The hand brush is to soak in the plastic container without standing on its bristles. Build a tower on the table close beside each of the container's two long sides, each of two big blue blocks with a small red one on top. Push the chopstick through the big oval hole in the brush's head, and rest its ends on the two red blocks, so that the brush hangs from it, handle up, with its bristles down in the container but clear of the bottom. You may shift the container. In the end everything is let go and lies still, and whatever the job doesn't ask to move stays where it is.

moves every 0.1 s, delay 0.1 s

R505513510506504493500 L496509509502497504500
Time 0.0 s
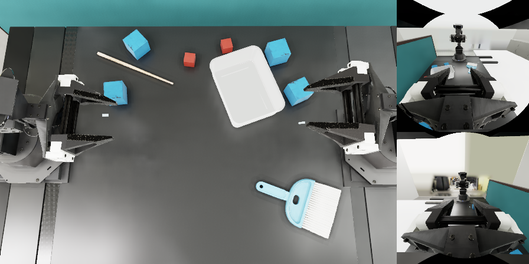C576 R546623292401487503503499600059 L463632290600501495495499400059

R510526519511509487500 L492518517504493508500
R514536529516512480500 L488526528508490513500
R516539531519512476500 L485531532510488518500
R516538531518510472500 L484532534510488521500
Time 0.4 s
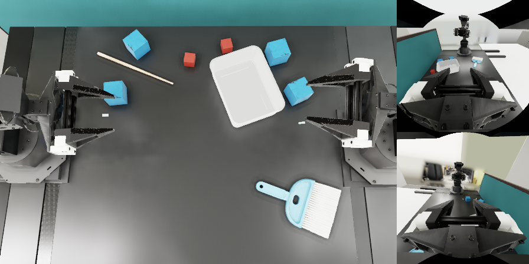C576 R550634300401506513512480597059 L459641299599516506506505400059

R516536530517508470500 L483532534510489523500
R515531528514504469500 L484529532507491525500
R515527528510502469500 L485523532505492526500
R515527527503500468500 L486519531499493525500
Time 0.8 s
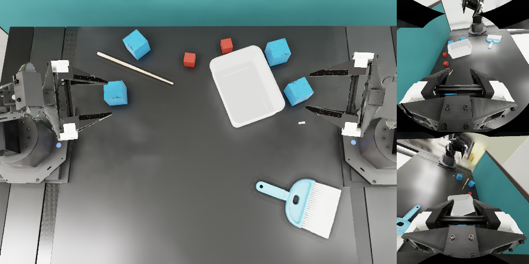C576 R556648310412540525505455589059 L453653311587545522514521403059

R514527526499499468500 L486518531496493525500
R514527526494497468500 L487519530492494524500
R514527525490494469500 L488520528490495524500
R514529524484492472500 L490521524487496523500
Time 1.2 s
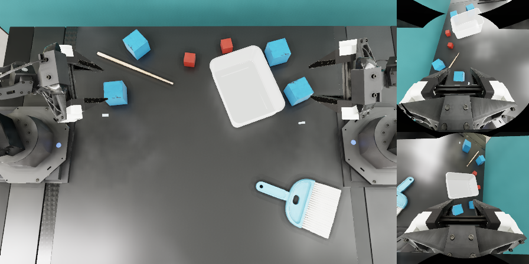C576 R562659319435574520482460590059 L447663322565572523515518403059

R513531522479491475500 L491524520485498522500
R510534515476490480500 L495527513484501519500
R506534510475490484500 L498528507485502516500
R501531505484494491500 L502524502490502509500
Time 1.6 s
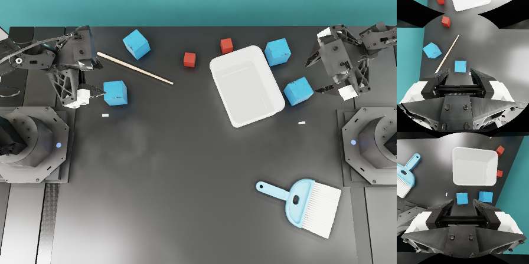C576 R567673324459591490463493593059 L443674327543590508513502401059

R499528502493498497500 L503519501496501502500
R497515501 L504509502
R499506499 L502504501
hold
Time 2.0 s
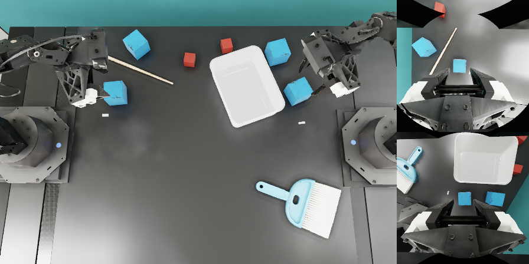C576 R566680325463591484461500592059 L444679327541591504513499401059

hold
R501500498
L501498499
hold
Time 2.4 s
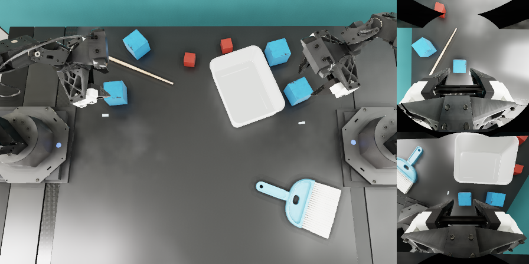C576 R566680325462591484461500592059 L444680327541591504513499401059

hold
hold
hold
hold
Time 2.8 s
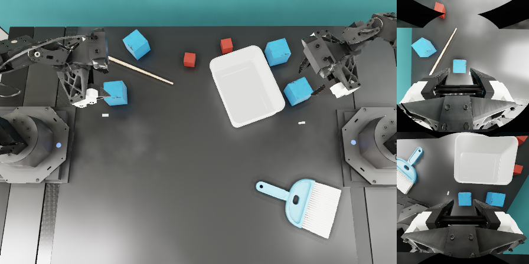C576 R566680325462591484461500592059 L444679327541591504513499401059

hold
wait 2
R499511502 L501512501500502501500
R498523505500499500500 L503523503500503500500
R498528505 L503528503
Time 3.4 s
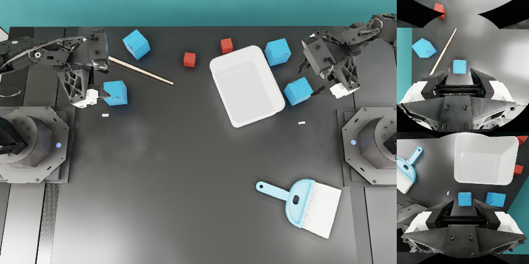C576 R566683325462591484460499592059 L445682327542591504509500400059

R499528503 L501528503499501501500
R500524501 L500524502
R500520500 L499521501
R500518499 L499519501
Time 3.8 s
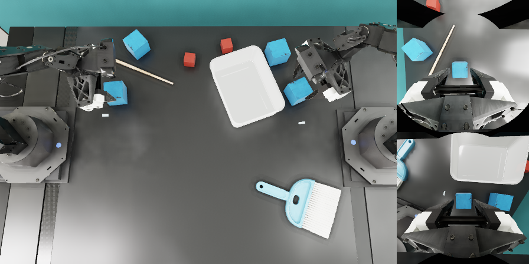C576 R566691326462591484460500592059 L445690328542591503507500400059

R500518500 L498519500
R500518500 L498519500
R501518499 L498519500
R501512500 L498513500
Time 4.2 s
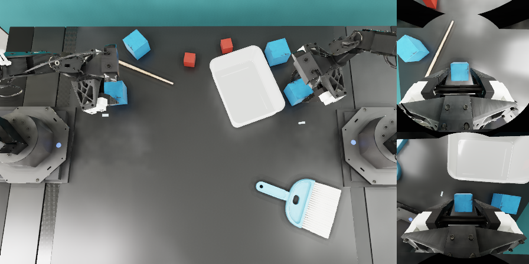C576 R566697326462591484460500592059 L446696328542591503507500400059

R501506499 L498507500
R501503499 L497504499
R501502499 L497503499
R501502500 L498503500
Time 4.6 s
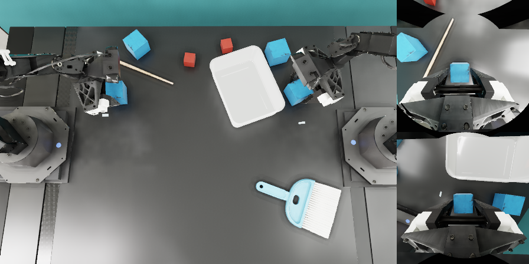C576 R566698326462591484460500592059 L445697328542591503508500400059

L498503500
L498502500
hold
hold
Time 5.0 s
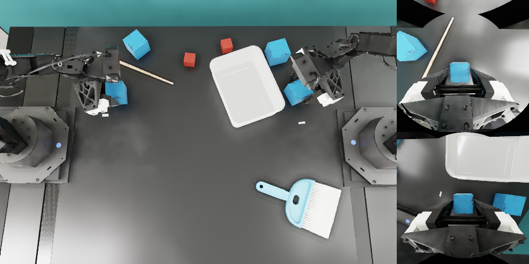C576 R566698326462591484460500592059 L445698328541591503509499400059

hold
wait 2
R501500500499500500475 L500500499500500500474
R500499500500500500475 L500500499500499500474
R500499500500500500485 L500499499500500500485
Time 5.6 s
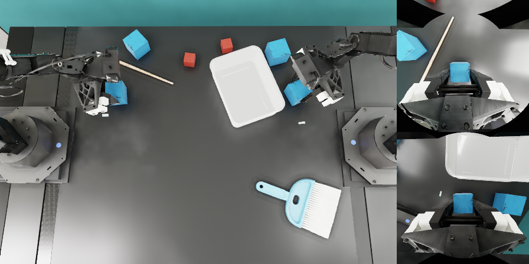C576 R566698326462591483460500592049 L445698328541591503509499400049

R500500499500500500485 L500499500500500500485
R499492500500500501485 L505483500503500496485
R499484500 L509467499506500493490
R498475502503501502490 L530457497505501493490
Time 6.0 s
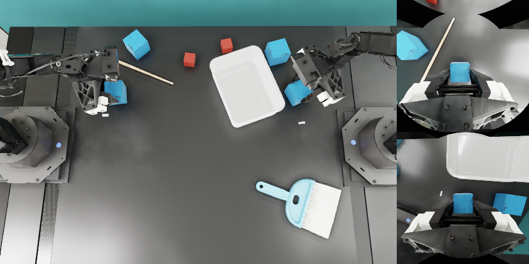C576 R567697325462591482460501591049 L445694328544590505511501401049

R496471504504502504490 L550456495502503494490
R492467506504503504490 L566458494500502497490
R490465507503504503490 L571464494499499500490
R488464507503504502490 L574469494499495501490
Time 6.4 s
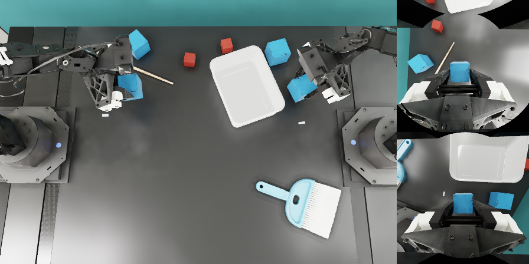C576 R566688326459590487464498593049 L464681326546589505513498401049

R487466506502503501490 L576471495500492501490
R487469505 L576475494501491500490
R487472506502501502490 L576478494503490500490
R489485505500501500490 L567488495503491500490
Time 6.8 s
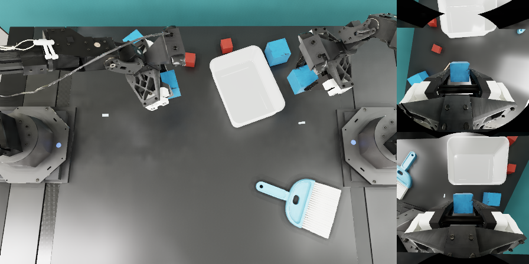C576 R563678328459591489468497595049 L489676324541591509528497404049

R491496504498501498490 L559496495503493500490
R493504503 L538505498502496500490
R494506502499500499490 L521511499502499500490
R495502502 L512504500
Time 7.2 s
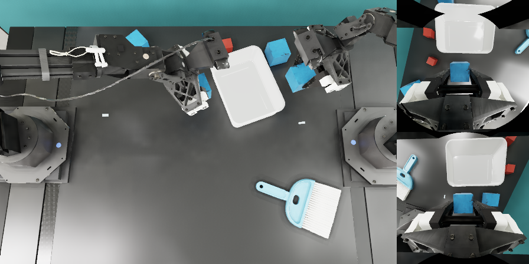C576 R562679329462591487469501595049 L502681323536592513535499406049

R495499502 L509495501502500497490
R495498501 L508490500501501497490
R495498501 L508489499501501496490
R495497501 L509488499501501496490
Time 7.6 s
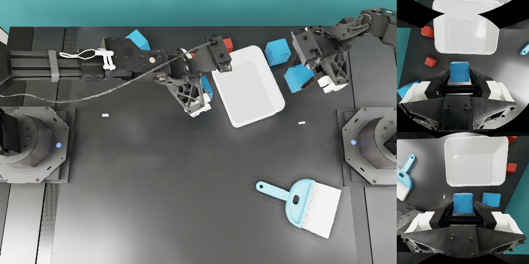C576 R562680329462591486469501595049 L502682323536593513535500406049

R496497501 L508488499501501496490
R496497501 L506490498501501497490
R497497501 L504492499
R498497501 L503493500
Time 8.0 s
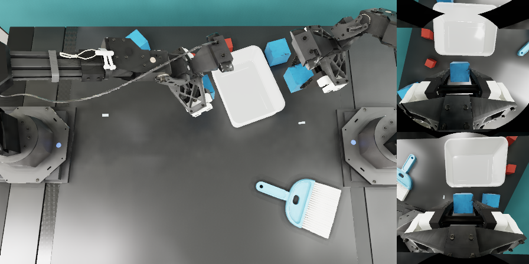C576 R561680329462591487468500595049 L503681323537592513535500406049

L502494500
L501496501
L500496500
L500497500
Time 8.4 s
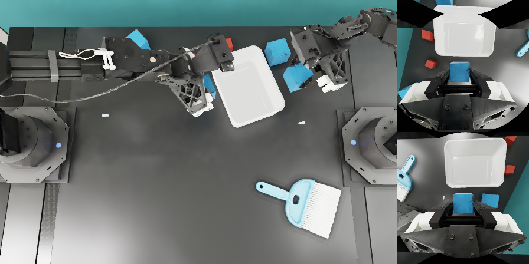C576 R561680329461591487468500595049 L504680323538591514534500406049

hold
hold
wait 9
R496513500 L504513499
R493525500 L508525497500502500490
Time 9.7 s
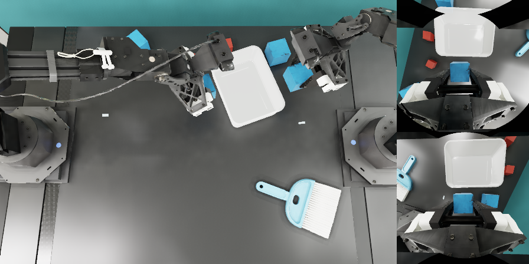C576 R560680329461591487469500595049 L504679323539591514534500406049

R495538498499498500490 L506538497
R499543497 L502547497
R501537496 L499544499
R501530496 L498537499
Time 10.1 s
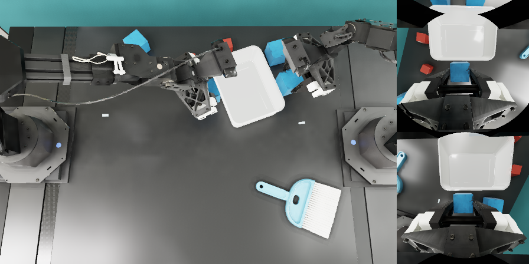C576 R558692330460591487467499595049 L507689323541590514532500405049

R501521496 L497530499499500503490
R501518495 L497526499499499503490
R502512495 L495520498499499503490
R503508495 L494516499499499503490
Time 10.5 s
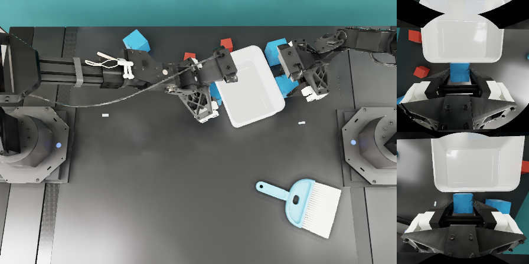C576 R557696329460591487468499595049 L508694323541590514533500405049

R504505495 L494515498499500503490
R504505496 L494514498499500503490
R504505496 L494513498499500503490
R503504497 L494513498499500503490
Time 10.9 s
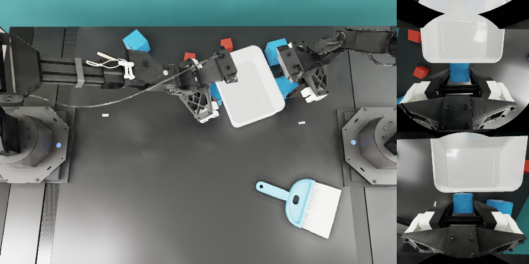C576 R557697329460591487468500595049 L508695323541590514533500405049

R502503497 L496510499
R501501499 L497506499
L498503500
hold
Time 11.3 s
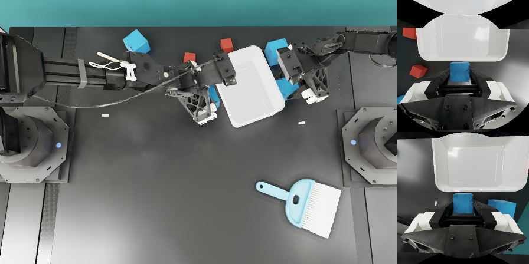C576 R558698328461591486467500594049 L507697323539591513533500406049

hold
hold
hold
R500499501501500500514 L499500500500500500514
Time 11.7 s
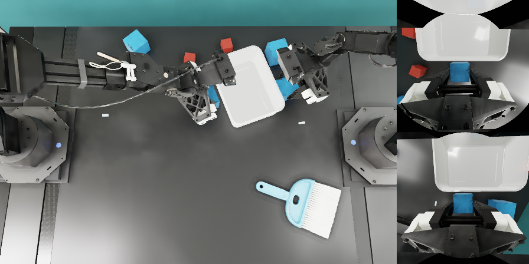C576 R558698328461591486467500594049 L507697322539591513533500406049

R500499501501501500510 L500500501500500500510
R501500500500501500508 L501499501500500500508
R500499500 L500499501
R502493500 L498491499
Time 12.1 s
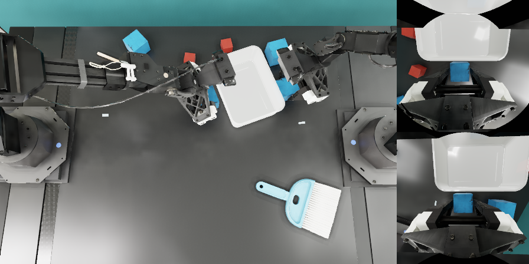C576 R558698328461591486467500594058 L507698322539591513533500405058

R503488501 L495483498
R504484502 L493473498
R505483504 L492465498
R505478508503502502500 L482459509501498495500
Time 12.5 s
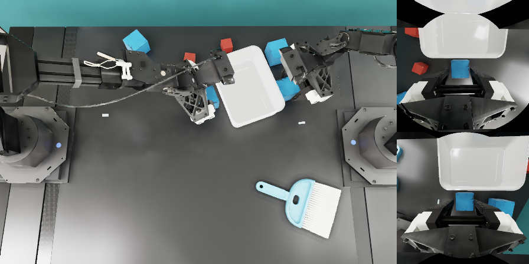C576 R559694327461591485466501594058 L505692322538592513533500406058

R504473511505503504500 L472457519502497493500
R502469518506504503500 L461459534502493491500
R499465525506504502500 L454463544502490491500
R496465533505504499500 L452468548502489492500
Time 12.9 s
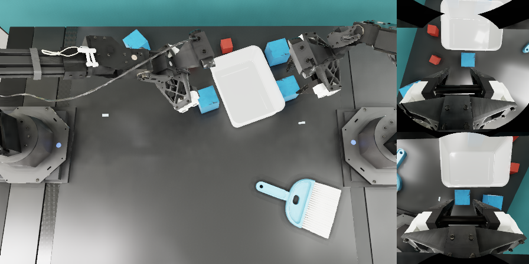C576 R560685331459591492469495595058 L493679331544588517538499407058

R493465540504504496500 L451472548503488492500
R490468545503504494500 L451477549504487492500
R489472546503504492500 L451479549504486493500
R489483545501504491500 L450485550504485495500
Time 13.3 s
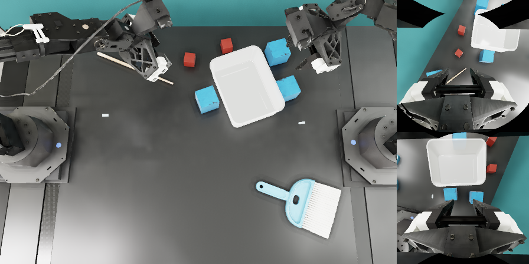C576 R557674345465594496472493596058 L475671348548583527550499414058

R489492543500504491500 L451489550503484496500
R493507529498503492500 L460505540501487499500
R497517518497502494500 L469518531498489501500
R499519510498502497500 L483527516498494502500
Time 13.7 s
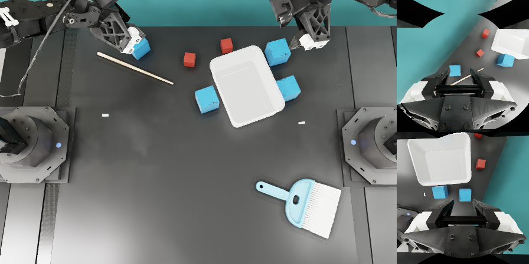C576 R555676354475597494473499596058 L461671363545581537564500423058

R499516507 L493531506498498501500
R500509506 L498521502
R501505503 L499512501
R501501503 L498506501
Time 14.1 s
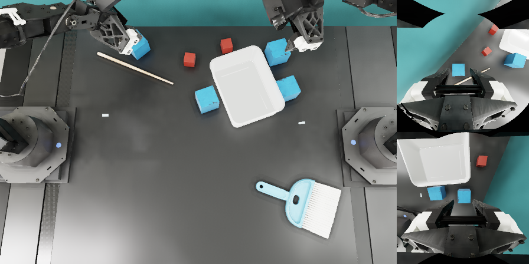C576 R554680355476597494474500597058 L459678364544582537565499424058

R501500502 L498505501
R501500503 L498504502
R501500503 L498504501
R501499503 L499503501
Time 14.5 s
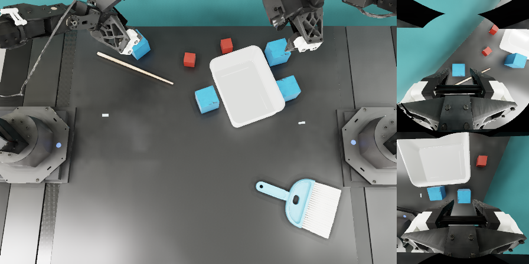C576 R554680355476597494475500597058 L459678364544582536565499424058

R501500502 L499502501
hold
hold
hold
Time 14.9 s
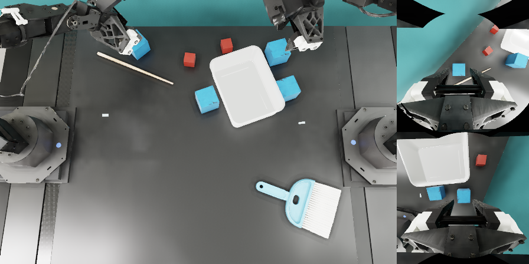C576 R554680356475597494475500597058 L459679364543583536565499424058

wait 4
R500514500 L499514502
R499528500500499500500 L498528506
R501533499 L497532505
R501530499 L498529503
R502525499 L499524500
